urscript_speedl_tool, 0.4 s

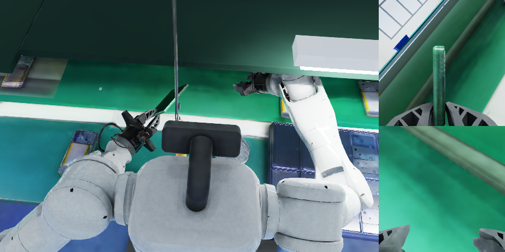R 181 916 801, -49 64 60, 77 0 64, 57. L -107 917 671, 50 17 85, 54 70 -46, 8. Camera 1044, 0 83 56, 100 0 0

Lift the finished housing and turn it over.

speedl(in_tool([0.000, 0.000, 0.000, 0.00, 0.00, 0.00]), a=5) # right
rq_move(70) # right
speedl(in_tool([-0.005, -0.063, 0.023, 0.25, 0.18, 1.30]), a=5) # left
rq_move(255) # left
